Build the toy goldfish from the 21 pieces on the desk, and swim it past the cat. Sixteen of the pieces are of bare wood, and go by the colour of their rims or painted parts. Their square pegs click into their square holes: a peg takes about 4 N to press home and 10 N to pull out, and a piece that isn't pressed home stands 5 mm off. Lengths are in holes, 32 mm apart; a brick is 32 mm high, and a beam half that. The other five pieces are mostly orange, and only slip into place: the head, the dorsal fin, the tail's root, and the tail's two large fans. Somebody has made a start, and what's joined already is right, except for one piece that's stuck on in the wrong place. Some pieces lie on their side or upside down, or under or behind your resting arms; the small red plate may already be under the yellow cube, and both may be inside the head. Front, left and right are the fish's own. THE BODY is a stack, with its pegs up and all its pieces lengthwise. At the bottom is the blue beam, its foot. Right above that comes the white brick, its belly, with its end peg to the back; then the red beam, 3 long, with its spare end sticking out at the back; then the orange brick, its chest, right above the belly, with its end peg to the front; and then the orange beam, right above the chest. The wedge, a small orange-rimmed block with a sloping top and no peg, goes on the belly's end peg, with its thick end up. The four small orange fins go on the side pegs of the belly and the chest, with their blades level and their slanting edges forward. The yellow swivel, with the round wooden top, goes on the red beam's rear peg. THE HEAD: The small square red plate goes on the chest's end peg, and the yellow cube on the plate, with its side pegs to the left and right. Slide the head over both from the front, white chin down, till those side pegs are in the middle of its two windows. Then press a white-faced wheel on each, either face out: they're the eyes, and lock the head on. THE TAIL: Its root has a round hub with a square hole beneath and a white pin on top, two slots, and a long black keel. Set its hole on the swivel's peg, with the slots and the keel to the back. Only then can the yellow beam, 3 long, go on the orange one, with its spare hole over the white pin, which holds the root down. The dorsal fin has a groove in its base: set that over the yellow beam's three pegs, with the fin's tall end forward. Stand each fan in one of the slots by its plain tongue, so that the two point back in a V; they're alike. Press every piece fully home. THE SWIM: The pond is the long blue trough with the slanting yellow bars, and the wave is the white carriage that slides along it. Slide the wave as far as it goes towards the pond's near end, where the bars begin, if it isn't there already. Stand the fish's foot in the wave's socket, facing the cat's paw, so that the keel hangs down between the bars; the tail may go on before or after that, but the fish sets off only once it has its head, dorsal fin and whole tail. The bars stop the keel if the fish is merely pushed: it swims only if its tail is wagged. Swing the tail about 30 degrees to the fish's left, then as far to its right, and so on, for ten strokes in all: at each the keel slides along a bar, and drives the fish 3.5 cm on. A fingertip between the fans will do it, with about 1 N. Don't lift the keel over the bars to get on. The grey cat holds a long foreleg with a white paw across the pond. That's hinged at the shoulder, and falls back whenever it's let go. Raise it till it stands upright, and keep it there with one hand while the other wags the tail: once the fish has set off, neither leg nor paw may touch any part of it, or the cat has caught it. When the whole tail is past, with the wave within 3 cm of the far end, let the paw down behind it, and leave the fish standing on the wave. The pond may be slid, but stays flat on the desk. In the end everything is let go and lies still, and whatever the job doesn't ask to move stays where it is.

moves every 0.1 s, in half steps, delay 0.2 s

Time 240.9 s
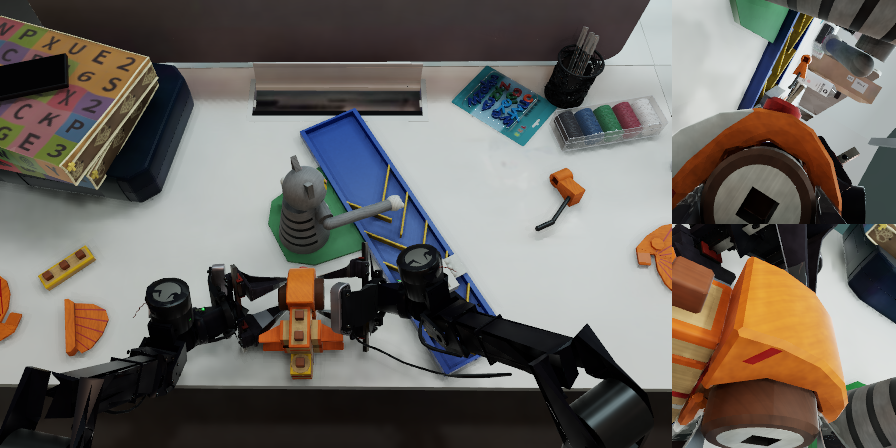C562 R490714334410537522501449586058 L475713333585527545501414550052

R487492489501494503500 L505500498
R492494493 L505500498
R493494495 L503500497
R513486492 L503500497
R533480486501496503500 L503500497
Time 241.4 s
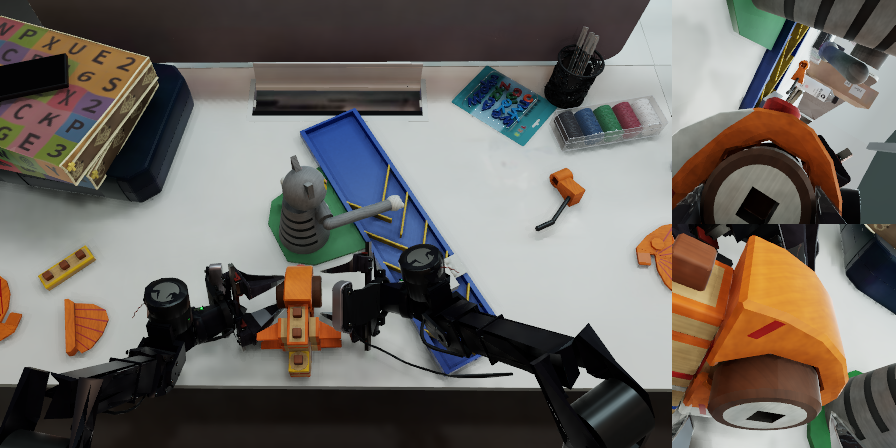C562 R490714334410538523501450586065 L475713334584527546500414550052

R547468483497500501500 L503500497
R552464480494508500500
R526450482489520500500
R501444485482530502500
R487444489478538501500
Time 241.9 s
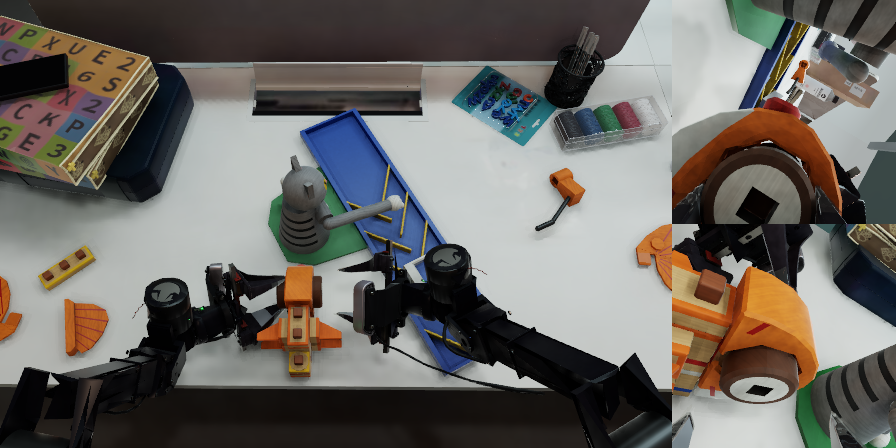C562 R498705331410535525505450586065 L475713334584527546501413550052

R487450493477540500500
R491460497477542500500
R493470495478542501500
R495480496478542503500
R495482496478542503500
